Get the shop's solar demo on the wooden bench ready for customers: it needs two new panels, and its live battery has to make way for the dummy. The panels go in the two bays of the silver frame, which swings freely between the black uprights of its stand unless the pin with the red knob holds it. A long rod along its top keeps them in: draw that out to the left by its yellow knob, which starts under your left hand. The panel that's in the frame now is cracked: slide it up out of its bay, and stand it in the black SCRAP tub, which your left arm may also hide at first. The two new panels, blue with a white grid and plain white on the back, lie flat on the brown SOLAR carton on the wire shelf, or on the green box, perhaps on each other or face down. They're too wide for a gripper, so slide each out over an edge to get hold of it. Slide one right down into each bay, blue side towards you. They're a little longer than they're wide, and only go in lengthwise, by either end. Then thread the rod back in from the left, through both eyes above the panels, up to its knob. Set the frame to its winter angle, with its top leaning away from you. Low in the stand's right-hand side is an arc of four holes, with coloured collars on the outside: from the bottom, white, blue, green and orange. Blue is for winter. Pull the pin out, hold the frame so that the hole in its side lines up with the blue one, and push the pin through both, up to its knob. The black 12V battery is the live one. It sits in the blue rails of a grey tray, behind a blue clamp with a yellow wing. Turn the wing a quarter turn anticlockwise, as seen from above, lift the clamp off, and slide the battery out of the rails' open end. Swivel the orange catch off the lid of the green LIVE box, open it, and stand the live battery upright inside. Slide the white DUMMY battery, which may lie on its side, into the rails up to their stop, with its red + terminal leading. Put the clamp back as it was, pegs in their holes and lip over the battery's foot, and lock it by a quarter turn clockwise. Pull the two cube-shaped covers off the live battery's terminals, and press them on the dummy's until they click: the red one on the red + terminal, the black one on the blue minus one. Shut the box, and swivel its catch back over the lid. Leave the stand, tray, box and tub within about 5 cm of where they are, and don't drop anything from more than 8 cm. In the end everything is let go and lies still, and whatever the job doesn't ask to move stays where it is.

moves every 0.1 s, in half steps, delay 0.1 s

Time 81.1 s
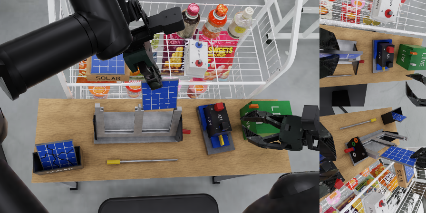C571 R586690297427562528536501593030e671631206 L525680317548585479509472405006e449598267

L504508496499506510495
L506506499499504508495
L506506501499502508495
L508506501499504512495
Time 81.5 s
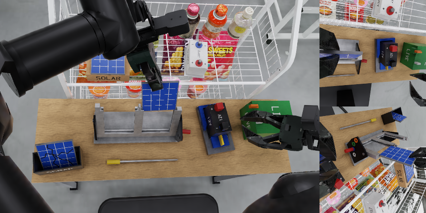C571 R586690297427562528536501593030e671631206 L525682317543587478508471405006e451597269

L506504501501504508495
hold
hold
hold
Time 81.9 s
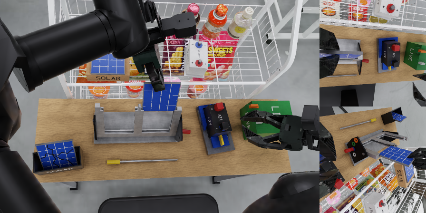C571 R586690297427562528536501593030e671631206 L526682316539589477508472404006e454597271

hold
L500510498498500504495
L505520494497500506495
L505524490
L503526490498500502495
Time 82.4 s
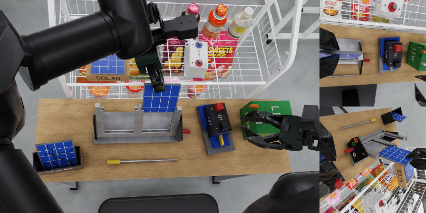C571 R586690297427562528536501593030e671631206 L527684316537590476508471405006e455597271

L503538484
L504548478
L502558472
L502556472
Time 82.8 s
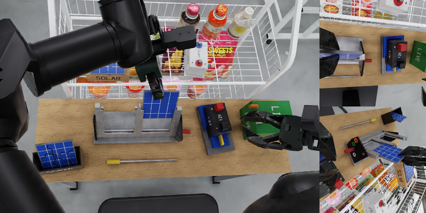C571 R586690297427562528536501593030e671631206 L527692313537590476509471405006e456601271

L502550474
L501528484
L501522488
L503524488
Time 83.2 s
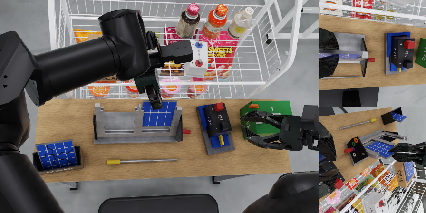C571 R586690297427562528536501593030e671631206 L527700309537590476509471405006e455605270

L501526486
L501520488
L501516490
L503516490
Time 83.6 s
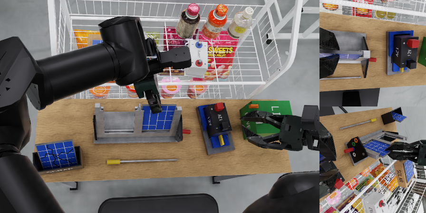C571 R586690297427562528536501593030e671631206 L527704308537590476509471405006e455607269

L503516490
L503516490
L503512492
L502508496
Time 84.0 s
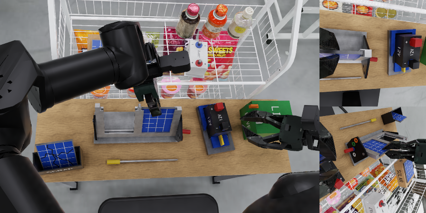C571 R586690297427562528536501593030e671631206 L528707306537590476509471405006e455609269

L502504498
hold
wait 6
L498500500500500500525
L498498500500500500525
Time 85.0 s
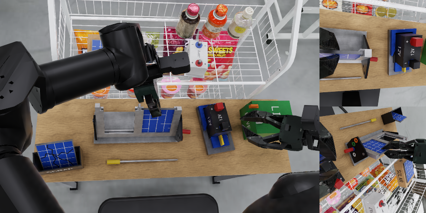C571 R586690297427562528536501593030e671631206 L528708306537590475508471405007e455609269

L497470514500500502522
L496440528500498502510
L492438541504492500500
L488454541506486501500
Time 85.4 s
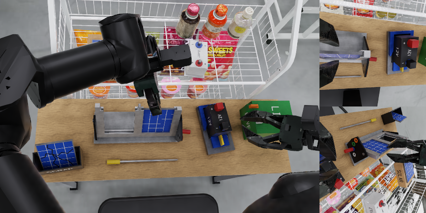C571 R586690297427562528536501593030e671631206 L527703308536590475509470405029e455606270

L478474540506476501500
L474482544508470501500
L466492545508466503500
L468494545508464503500
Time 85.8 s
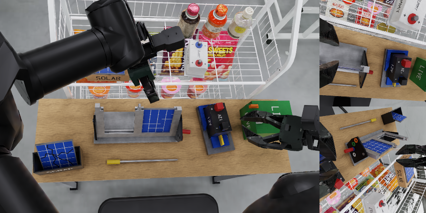C571 R586690297427562528536501593030e671631206 L522696318539591487527475407030e452604268

L466494547508462503500
L463496549508462503500
L463496549508462503500
L464496547510460503500
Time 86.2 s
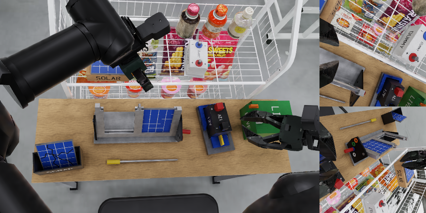C571 R586690297427562528536501593030e671631206 L515696327538593503552481416030e450606266

L464494547510460503500
L464496545508462501500e493508491
L463496549508462501500e495506493
L457496550508462503500
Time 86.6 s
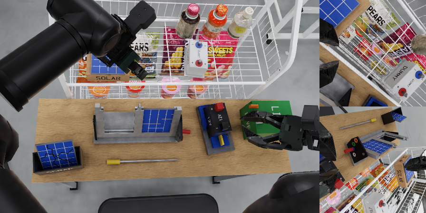C571 R586690297427562528536501593030e671631206 L508695337533592519573488433030e448609264

L462494547508462503500
L464496547508462503500
L466496547508462503500
L466496547510460501500
